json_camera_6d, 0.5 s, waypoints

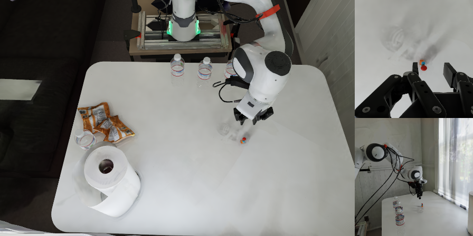R 275 13 888, 5 46 89, 100 -3 -4, 44. Camera 924, 0 -45 -89
{"arm": {"position": [0.275, 0.013, 0.888], "rotation": [-0.006, -0.889, 0.458, 0.999, -0.026, -0.038], "gripper": 0.044}}

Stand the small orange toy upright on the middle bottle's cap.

{"arm": {"position": [0.280, 0.073, 0.918], "rotation": [-0.008, -0.889, 0.458, 1.000, -0.008, 0.001], "gripper": 0.044}}
